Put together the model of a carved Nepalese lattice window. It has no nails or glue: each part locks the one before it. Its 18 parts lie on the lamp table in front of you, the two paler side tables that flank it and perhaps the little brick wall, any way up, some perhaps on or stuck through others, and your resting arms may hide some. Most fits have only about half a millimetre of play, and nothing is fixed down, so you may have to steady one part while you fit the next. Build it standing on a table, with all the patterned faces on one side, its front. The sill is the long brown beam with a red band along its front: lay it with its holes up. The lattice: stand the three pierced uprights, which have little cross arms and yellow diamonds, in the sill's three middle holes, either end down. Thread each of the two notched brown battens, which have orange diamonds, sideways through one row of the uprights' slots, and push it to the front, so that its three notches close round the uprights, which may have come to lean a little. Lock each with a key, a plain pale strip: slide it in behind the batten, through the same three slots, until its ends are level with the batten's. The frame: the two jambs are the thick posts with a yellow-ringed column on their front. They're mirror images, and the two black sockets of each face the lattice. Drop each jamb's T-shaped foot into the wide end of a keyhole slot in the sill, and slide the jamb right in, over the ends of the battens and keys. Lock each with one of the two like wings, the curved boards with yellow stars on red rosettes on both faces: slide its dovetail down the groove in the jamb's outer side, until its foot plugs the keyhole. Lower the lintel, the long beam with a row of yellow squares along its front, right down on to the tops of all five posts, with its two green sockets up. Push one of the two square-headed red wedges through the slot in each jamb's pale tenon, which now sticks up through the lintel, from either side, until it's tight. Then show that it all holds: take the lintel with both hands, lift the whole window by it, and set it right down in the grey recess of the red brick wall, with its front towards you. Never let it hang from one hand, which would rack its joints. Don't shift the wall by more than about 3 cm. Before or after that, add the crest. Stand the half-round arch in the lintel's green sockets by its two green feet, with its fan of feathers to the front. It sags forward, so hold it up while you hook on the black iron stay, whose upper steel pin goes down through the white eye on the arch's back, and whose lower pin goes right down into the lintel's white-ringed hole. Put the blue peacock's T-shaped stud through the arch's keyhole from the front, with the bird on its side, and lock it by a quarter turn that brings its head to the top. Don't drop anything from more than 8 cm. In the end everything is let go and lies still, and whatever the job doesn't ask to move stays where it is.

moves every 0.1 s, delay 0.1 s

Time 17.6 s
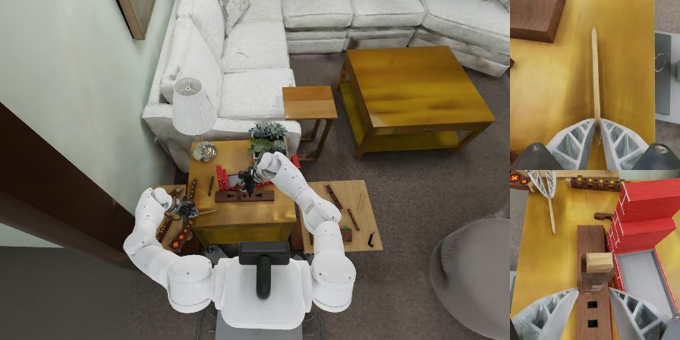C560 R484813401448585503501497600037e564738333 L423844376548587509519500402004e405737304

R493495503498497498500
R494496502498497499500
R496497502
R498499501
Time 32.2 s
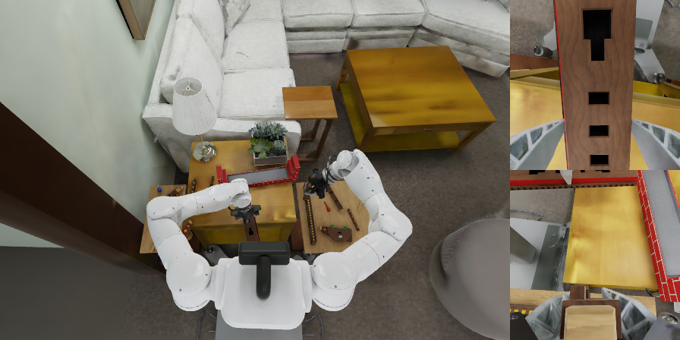C560 R563798387451587495490500599024e612715315 L492826365508600499402508484058e421723330

L499502499502519500490
L499503498502519500490
L500503499501519500490
L500504501501519500490
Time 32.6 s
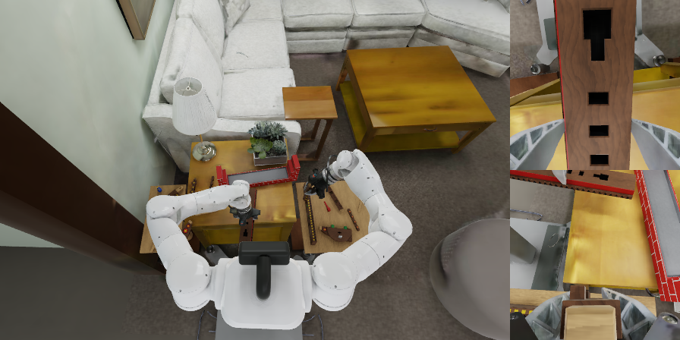C560 R563798387451587495490500599024e612715315 L492827364507600499401508513058e421722330

L501504504502519500490
L502504503501519501490e504503502
L503504503501519501490
L505505504501518500490
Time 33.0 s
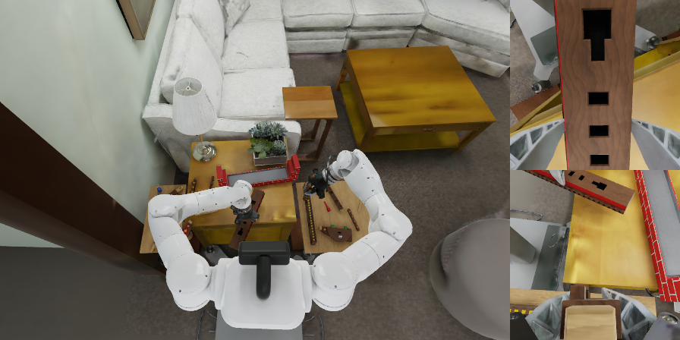C560 R563798387451587495490500599024e612715315 L491829365506600499409505541058e423722331

L505506505501518500490
L504507505500519501490e512491510
L505507505500519501490e515487513
L503505511502519502490
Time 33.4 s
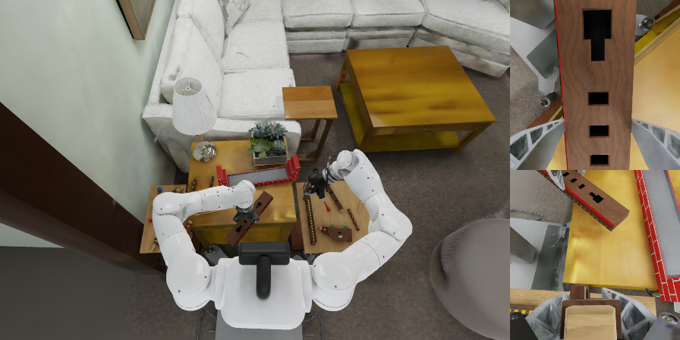C560 R563798387451587495490500599024e612715315 L494832367506600499424505565058e427722333

L506505513501519502490
L509507512500519501490
L509507514500518501490e529481516
L508506514501518502490e534475517
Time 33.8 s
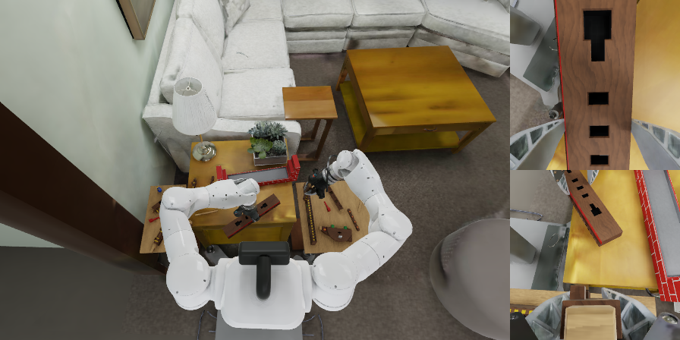C560 R563798387451587495490500599024e612715315 L497835371504600499445503584058e434719338

L505504519502520503490
L506505518502519502490
L506506517502518502490
L508506515501519502490e534491506
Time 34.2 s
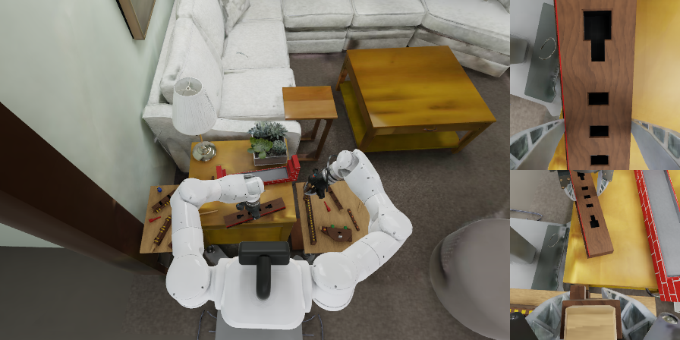C560 R563798387451587495490500599024e612715315 L500837376502600500471501596058e447712342

L509505512501513502490e531494504
L508503510501507502490
L508503506501504501490
L507504504501503501490
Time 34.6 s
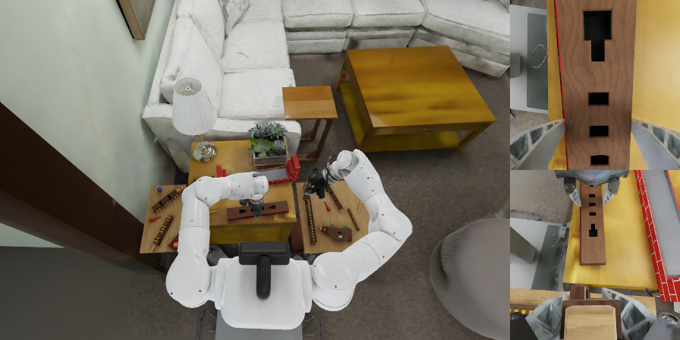C560 R563798387451587495490500599024e612715315 L504839380501600500487500599058e457711344

L507504502500503500490
L507503502
L504502502500501500490
L502504500
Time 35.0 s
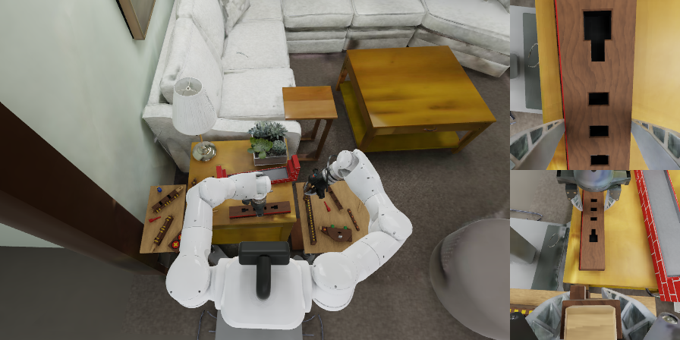C560 R563798387451587495490500599024e612715315 L507840381501600501491499600058e460712344

L500506500
L500504500
hold
hold
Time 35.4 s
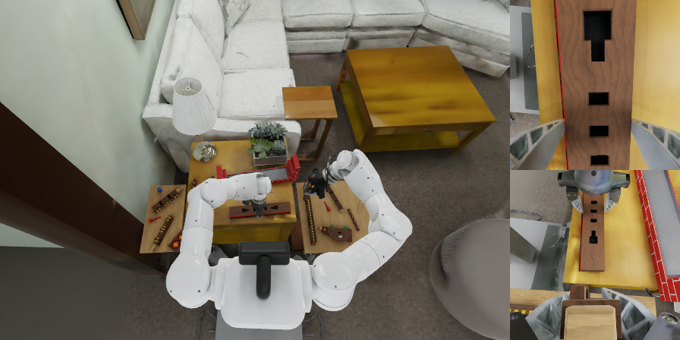C560 R563798387451587495490500599024e612715315 L507842381500600501491499600058e461713343

hold
L500502500
L500503500
L500505500
L500507500
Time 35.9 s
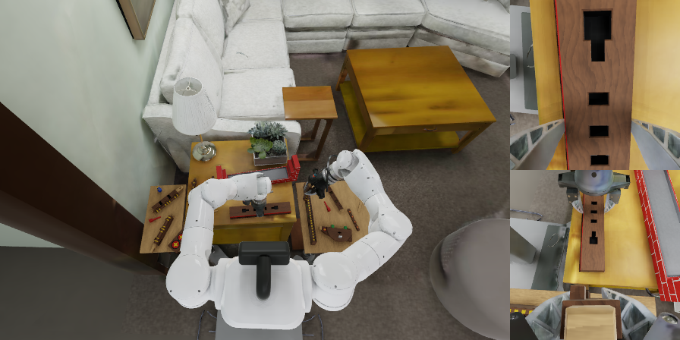C560 R563798387451587495490500599024e612715315 L507842381500600501491499600058e462714343

L500507499
L500504499
L500500500
hold
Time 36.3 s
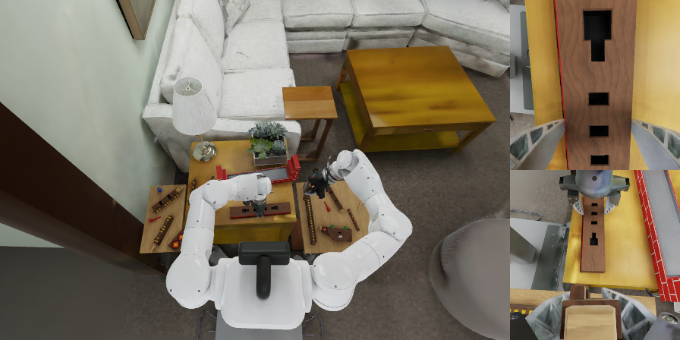C560 R563798387451587495490500599024e612715315 L507844382500600501491499600058e462715343

hold
hold
L500500500500500500514
L500500500500500500513
L500500500500500500511
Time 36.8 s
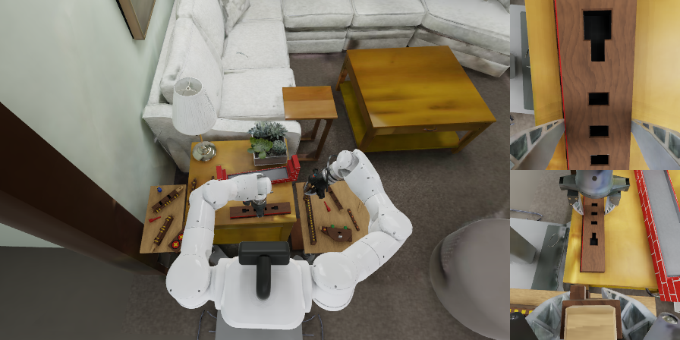C560 R563798387451587495490500599024e612715315 L507844382500600501491499600063e462715343

hold
hold
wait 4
L500492500
L500483500
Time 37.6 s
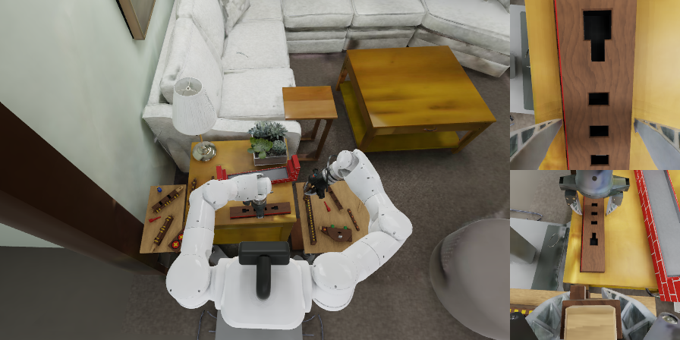C560 R563798387451587495490500599024e612715315 L507843381500600501491499600070e462714343

R487496498500503505490 L501471501500500499467
R473491495501505510490 L502464502501501498467
R474493493501504510490 L502468502501501497479
R477495492500504509490 L503468501501503494495
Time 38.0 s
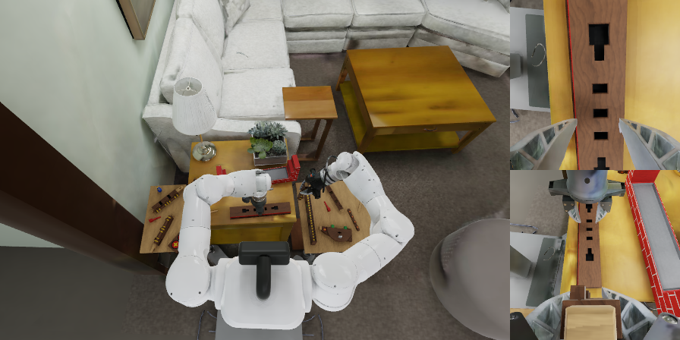C560 R556795387443582499494498600024e614716312 L507833381502600501492500600039e457706344

R475493492500505510490 L504465501500506490500
R474493492501505510490 L504462502501506489500
R474494492501505510490 L503462502501506490500
R473493491500505510490 L505461500501507489500
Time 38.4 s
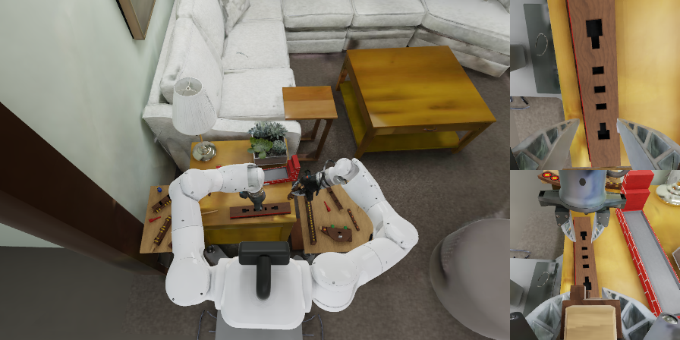C560 R545792385432573505502495600024e616717308 L509820381515599500499500600037e448696343

R474493491500505509490 L505462502501506489500
R474493491500504510490 L504462501501506489500
R473493491500504510490 L504463501501506489500
R476495493500504509490 L504465501501505490500
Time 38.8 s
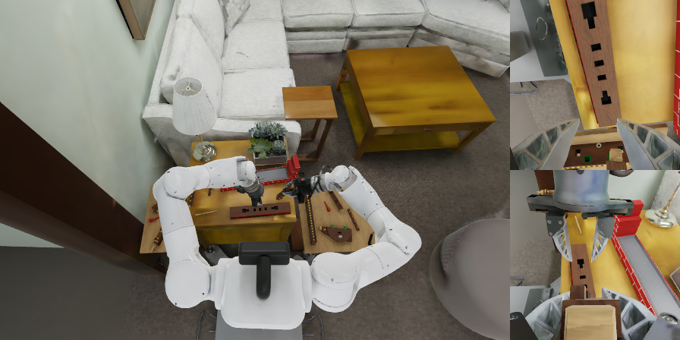C560 R534788383423562511510495599024e618718304 L511805381530595498509499600037e438689340

R485497494500503506490 L502477502501503494500
R488498495500502505490 L502482501500503495500
R487496496501502505490 L503482499500503494500
R487496496500502505490 L502482502501502495500
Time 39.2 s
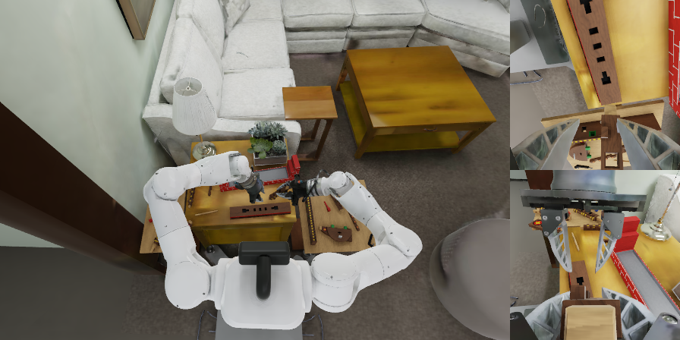C560 R527786381418555515514495599024e618720301 L512796380539592496514498599037e433685338

R489497496500502504490 L502485501501502496500
R491497498500502503490 L502488500500502497500
R493497497 L502491500500502497500
R495498499500501502490 L501492501
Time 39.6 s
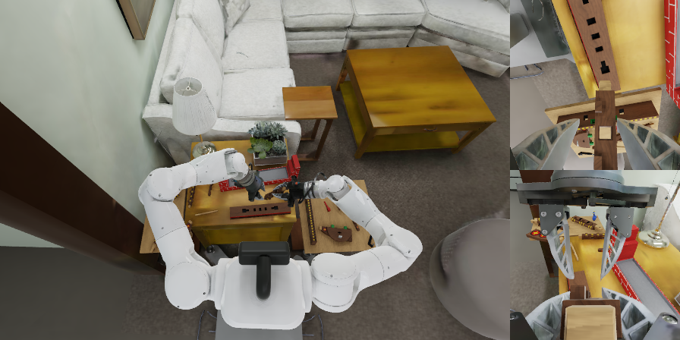C560 R523785380416551517517496598024e619720300 L513790380544590495517497598037e430684336

R495498499 L500493501501501498500
R495499499500501502490 L502493500
R495498499 L502493500500501498500
R495498498501500502490 L502493500
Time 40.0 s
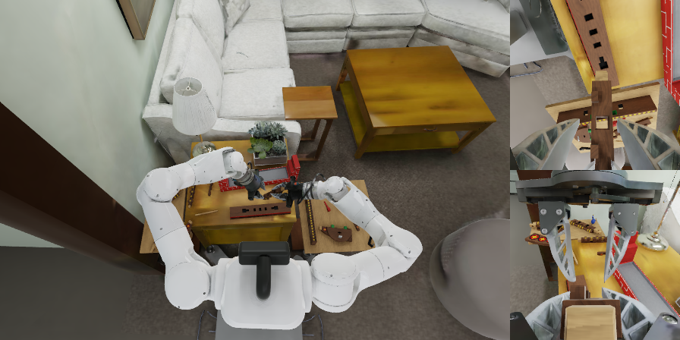C560 R521785380415549518519496598024e619721300 L513788380546589495519496598037e429683336

R496498499 L500495501
L500497501
hold
hold
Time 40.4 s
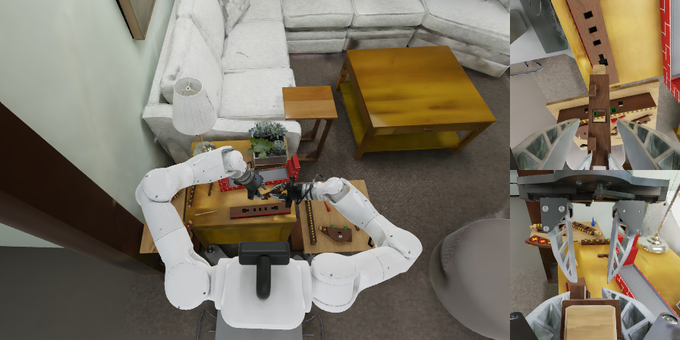C560 R520784379414548519519495598024e619721300 L513787381547588495519496598037e429683335

hold
L505506500501500499500
L508512500
L507513498501500499500
L506511500
L505509500
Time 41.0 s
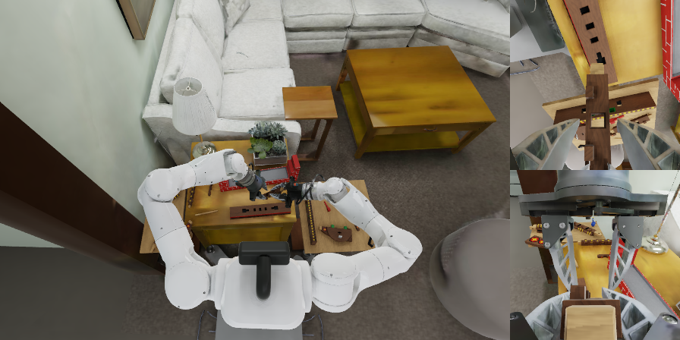C560 R520784379414548519519495598024e619721300 L515790381548588497518494598037e429685336

L505509500
L503506501
L503506500
L503506501
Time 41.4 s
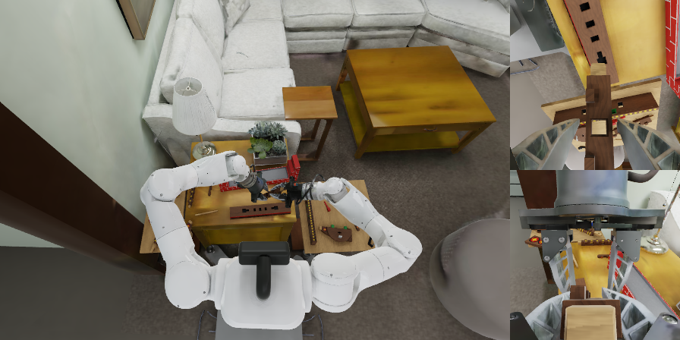C560 R520784379414548519519495598024e619721300 L517793380548588496518494598037e431687337

L504507500
L504506501
L502504501500500500464
L501502501500500500464
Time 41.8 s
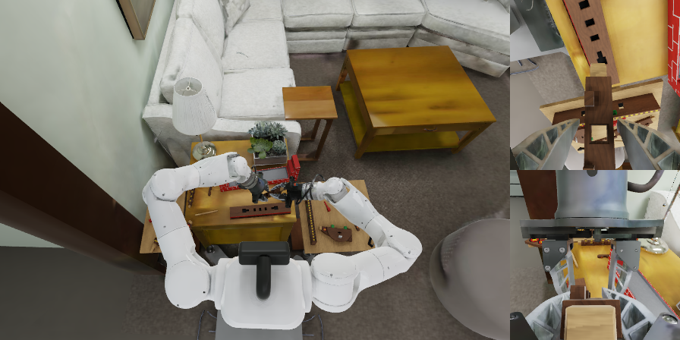C560 R520784379414548519519495598024e619721300 L518795380548588496518494598030e432688338

L500501500500500500477
L500501500500500500477
L500501500500500500477
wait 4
R500500500500500500514
R500500500500500500512
R500500500500500500510
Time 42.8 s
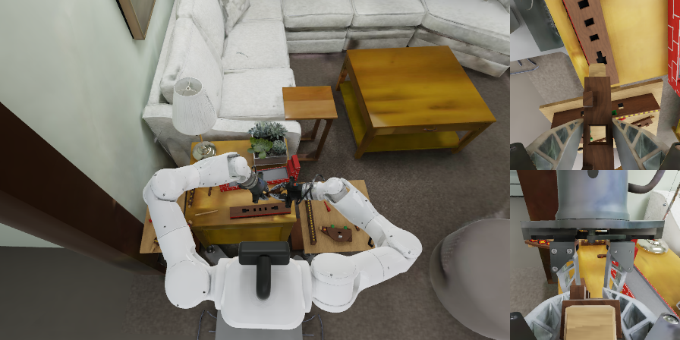C560 R520784379414548519519495598030e619721300 L518795380548588496518494598024e432688338

hold
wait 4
R510495498
R519489496
R532493497499503499500
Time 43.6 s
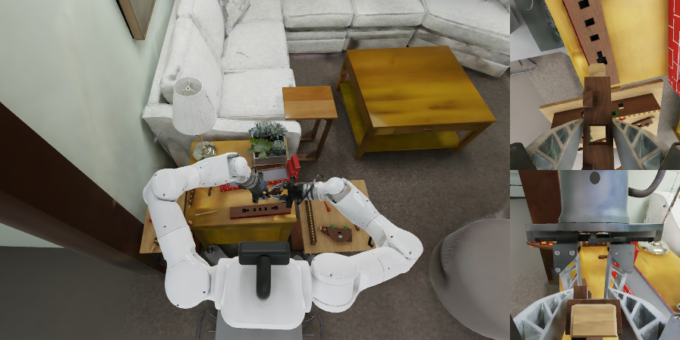C560 R522783379414547518518495598035e620720299 L518795380548588496518494598024e432688338

R538498497498506498500
R534502497498505497500
R530512499498507496500 L498507501500498495490
R530521501497510496500 L496514501499496491490
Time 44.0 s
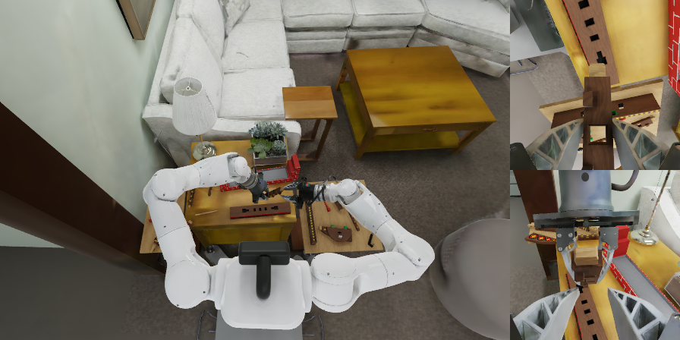C560 R534782378416549523525497597035e623715293 L518795381550587497518493598024e431689338

R532527499496511495500 L492521498497495489490
R521519497497507497500 L494515498498496493490
R520518497497507497500 L493515498498496493490
R526522499497509496500 L496515499498496490490
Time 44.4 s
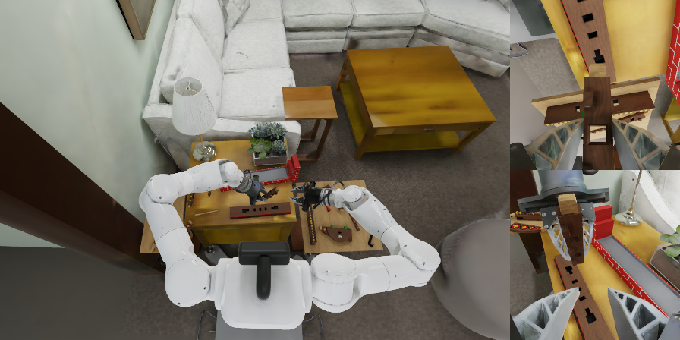C560 R544789379422554532537498593035e625712289 L517801381560580499512493599024e426696336

R531527498496510495500 L492521499497495489490
R522519498496507497500 L494515498497497493490
R522519498496507497500 L494515499497496493490
R527522500497509496500 L496515500498496490490
